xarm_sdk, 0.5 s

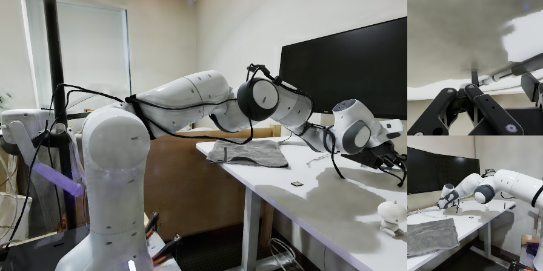R 921 -248 12, 66 -33 -67, 45 89 0, 55. Camera -61 -440 261, 53 82 -19, 84 -54 1
arm.set_servo_cartesian([920.9, -247.6, 12.1, 179.8, 47.7, 153.0])
arm.set_gripper_position(537)

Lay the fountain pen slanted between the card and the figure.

arm.set_servo_cartesian([920.6, -249.5, 12.5, 179.8, 47.7, 152.9])
arm.set_gripper_position(152)
